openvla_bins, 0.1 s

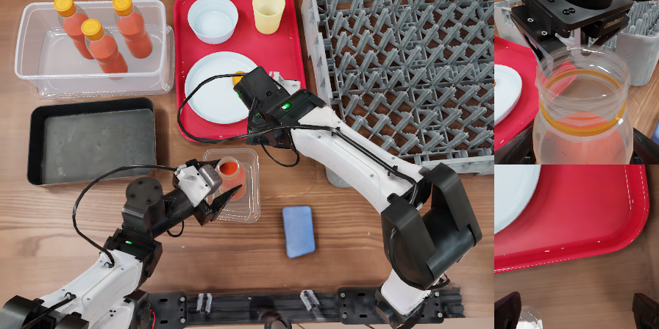R 62 -67 853, 3 -3 100, 99 10 -2, 73. L -40 23 800, 77 -46 44, 60 77 -24, 60. Camera 890, 0 -30 -95

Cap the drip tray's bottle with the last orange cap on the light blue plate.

119 110 133 134 129 133 145 128 128 128 128 128 128 128
